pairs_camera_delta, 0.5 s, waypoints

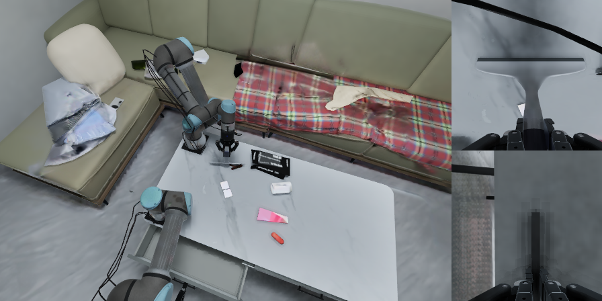R -225 753 1179, 33 -81 48, 1 -51 -86, 11. L 6 24 1248, -3 84 54, 100 4 -2, 28. Camera 1453, 0 -49 -87

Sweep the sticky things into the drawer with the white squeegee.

R: position x=+0 y=+0 z=+0 rotation rx=-0.2 ry=+0.1 rz=+0.1 grip=-11 | L: position x=-1 y=+34 z=-17 rotation rx=+0.3 ry=+0.7 rz=+1.1 grip=-28
